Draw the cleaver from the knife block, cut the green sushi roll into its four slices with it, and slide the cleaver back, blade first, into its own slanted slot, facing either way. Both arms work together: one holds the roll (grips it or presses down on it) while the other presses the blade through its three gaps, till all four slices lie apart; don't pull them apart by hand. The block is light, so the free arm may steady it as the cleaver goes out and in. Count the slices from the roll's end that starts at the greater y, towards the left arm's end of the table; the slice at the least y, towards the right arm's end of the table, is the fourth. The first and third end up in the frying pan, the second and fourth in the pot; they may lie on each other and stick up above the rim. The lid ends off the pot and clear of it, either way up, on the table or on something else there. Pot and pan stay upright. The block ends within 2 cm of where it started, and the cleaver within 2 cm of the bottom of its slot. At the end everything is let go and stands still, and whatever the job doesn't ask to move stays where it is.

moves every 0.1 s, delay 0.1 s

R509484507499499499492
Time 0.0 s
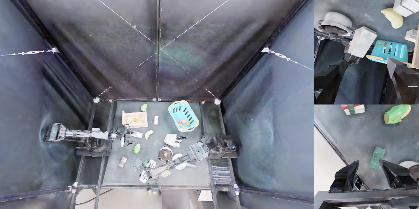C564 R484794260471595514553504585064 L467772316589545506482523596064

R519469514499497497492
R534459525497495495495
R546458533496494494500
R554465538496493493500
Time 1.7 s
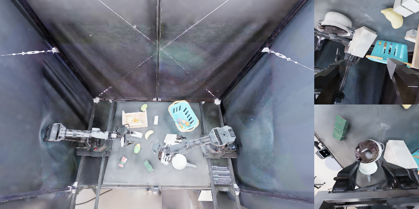C564 R523780286492600503534500594057 L467772316589545506482523596064

R499521501
R499516501
R499515501
R500514502
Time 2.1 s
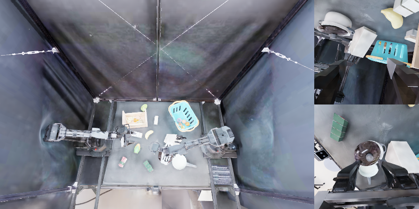C564 R523784286492600503534500594057 L467772316589545506482523596064

R500514502
R501513502
R500513501
R500513501
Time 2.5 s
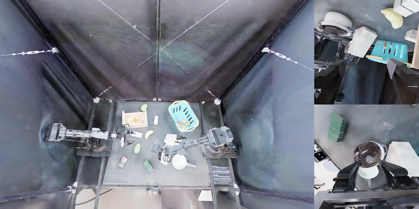C564 R522787286492600503534500594057 L467772316589545506482523596064

R500514502500500500500
R500512501
R500509501
R501506502
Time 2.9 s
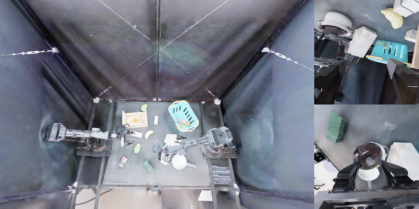C564 R522790286491600502534501594057 L467772316589545506482523596064

R501505502
R501505502
R500504501
R500504501
R500504500
R500504502
R500504501
R500504501
R500504501
R500504502
R500505502
R500504501
R501504502
R500504501
R501504501
R500504502
R500504501
R500504501
R500504501
R500504502
R501504501
R501504501
R501504501
R500504501500500499460
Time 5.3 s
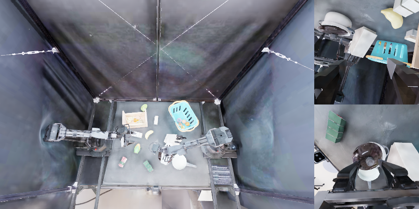C564 R522790286491600502534501594057 L467772316589545506482523596064

R500505501500500499460
R500503501500501499460
R500503500500501499474
R500503500500500499474
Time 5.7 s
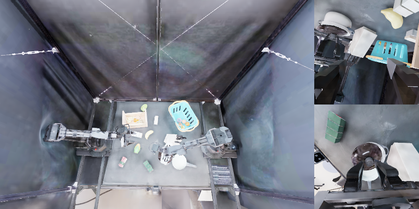C564 R522790286491600502534501594027 L467772316589545506482523596064

R500503500500500499474
R500502500
R499503501
R500503500
R500503500
R498478496500500501490
R496453494499499502490
R496451471499497502490
R497461448500494501490
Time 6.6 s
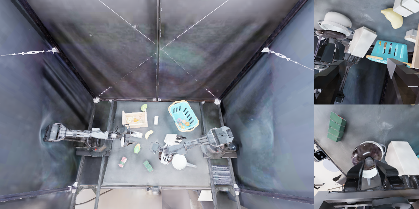C564 R522781285492600503534500594027 L467772316589545506482523596064

R501485426500490501490
R502503417500488501490
R502521423500490500490
R501531431500492501490
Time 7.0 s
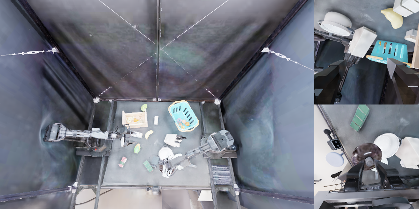C564 R525781260493600502522500598027 L467772316589545506482523596064

R501539456500495500490
R501543476500497500490
R500538491
R500533498
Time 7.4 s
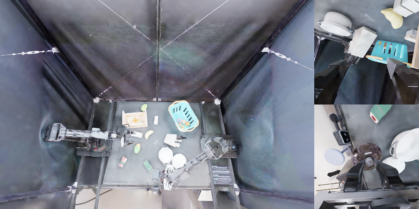C564 R525794248493600502517500599027 L467772316589545506482523596064

R500524500
R499518501500501501490
R499510501
R499505501
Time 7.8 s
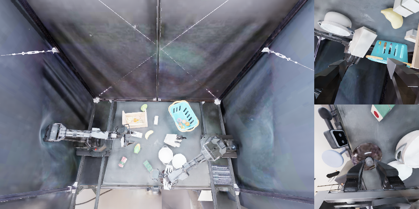C564 R525801248492600501517500599027 L467772316589545506482523596064

R500503501
R500502500
hold
hold
R500502501
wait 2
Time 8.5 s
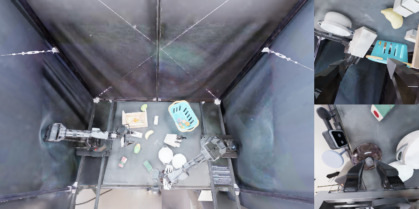C564 R525801248492600502517500598027 L467772316589545506482523596064

hold
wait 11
R501500500500500500520
R499500500499500500520
R500500500500500500517
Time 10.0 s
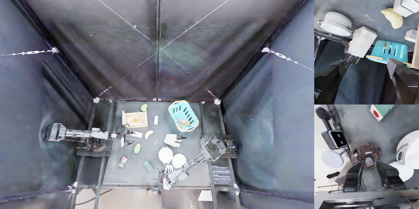C564 R525801248492600502518500598043 L467772316589545506482523596064

hold
hold
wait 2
R498488499499500501500
R497477497498500502500
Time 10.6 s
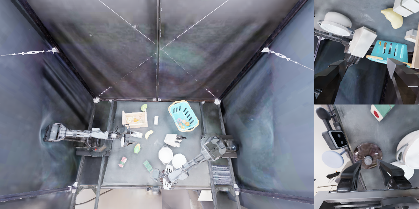C564 R525801249492600502518500598045 L467772316589545506482523596064

R497458501
R496442504497500502500
R505441523498502499500
R513447541498504496500
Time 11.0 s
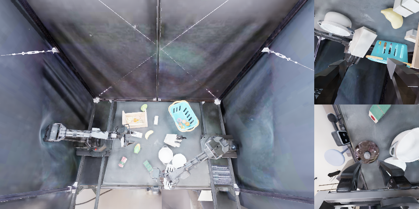C564 R526788251493600501518500598045 L467772316589545506482523596064

R517451554498506494500
R520456561499507493500
R522459562498507493500
R522460561498506493500
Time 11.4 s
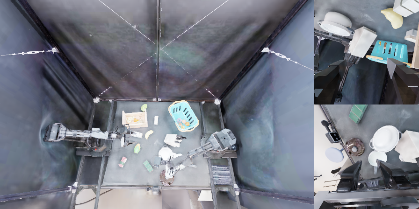C564 R531771271500600500525500597045 L467772316589545506482523596064

R522461562497507493500
R521462563498507493500
R521465562497507493500
R520468561497506493500
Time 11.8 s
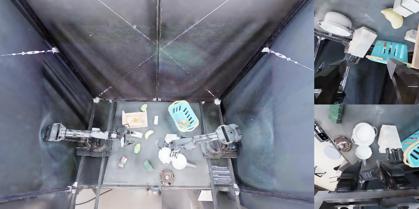C564 R539759294509600498533499594045 L467772316589545506482523596064

R515490546498505494500
R510512532499504494500
R505515513499501496500
R503511504
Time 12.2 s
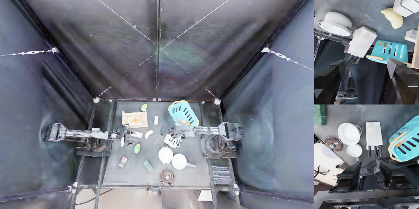C564 R543757308514599495539499592045 L467772316589545506482523596064

R502507501
R501505500
R501504499
R501504499
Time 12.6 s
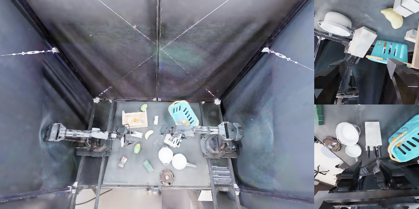C564 R543758308516599495539498592045 L467772316589545506482523596064

R501504499
R501504499
R501504499
R501504499
R501504499
R500504499
R501504499
R501503499
R500503499
R500503499
R500503499
R500503500
R500503500
R500502499
R501502499
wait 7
R499503500501501500474
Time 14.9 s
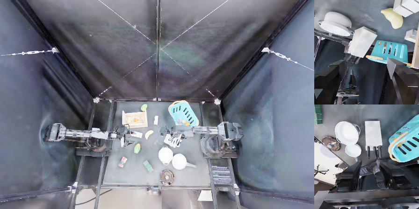C564 R543759308516599495538498592045 L467772316589545506482523596064

R499506500501502500474
R499508500500502500485
R499508500
R500509500501502500500
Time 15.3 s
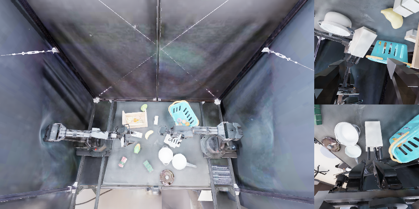C564 R543761308516599495539498592021 L467772316589545506482523596064

R500509500
R500509500
R500509501500502500500
R500509500
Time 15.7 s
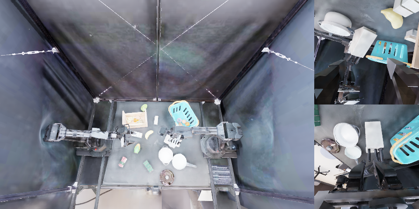C564 R543764307516599495540498592021 L467772316589545506482523596064

R500508500
R501508499
R501509499
R501506499
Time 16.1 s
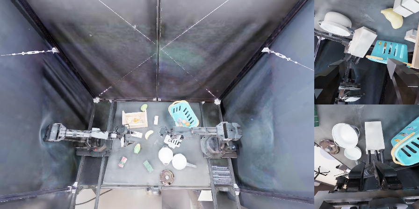C564 R543767307516599495541498591021 L467772316589545506482523596064

R501506498
R501507499
R501508498
R501508498
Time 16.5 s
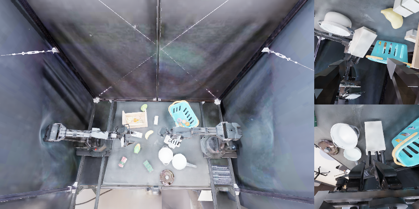C564 R543769307516599495541498591021 L467772316589545506482523596064

R501505498
R502506498
R502507499
R502508499
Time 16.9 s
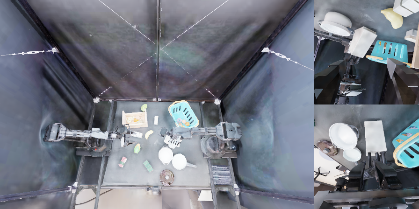C564 R544772307516599495541498591021 L467772316589545506482523596064

R502508499
R501505500
R500503500
hold
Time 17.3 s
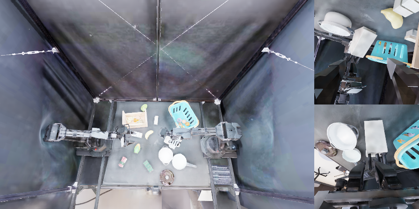C564 R544774307516599495541498591021 L467772316589545506482523596064

hold
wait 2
R500499500500501500479
R499498501501501500479
R500498501501501500490
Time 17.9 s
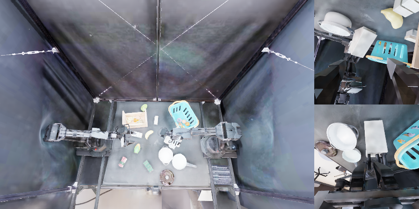C564 R544774307516599495542498591011 L467772316589545506482523596064

R499498501501500500490
R501491499500500501490
R503484496500499502490
R508473493 L509498494504505499500
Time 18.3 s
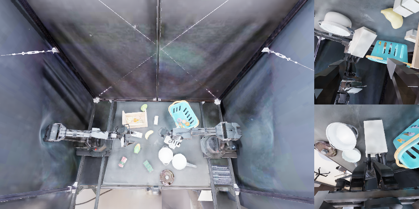C564 R545773307516599495542498591011 L467772316589545506482523596064

R512464491500499503490 L518495488508511499500
R514461489500500503490 L524493482510516498500
R515461489500500503490 L525492479511518497500
R515462490500500503490 L523495477511520498500
